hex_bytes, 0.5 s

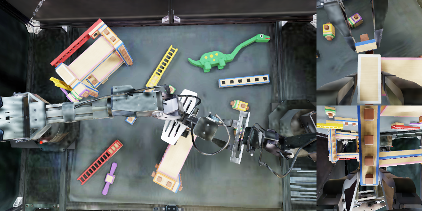R 119 669 -7, -94 25 23, -24 -3 -97, 31. L 65 663 12, 44 87 -21, -44 1 -90, 31. Camera 862, -6 99 10, 100 6 0

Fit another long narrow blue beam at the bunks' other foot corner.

85F83580E7FC803801FFF7FC7FE80A8088147F3FFF
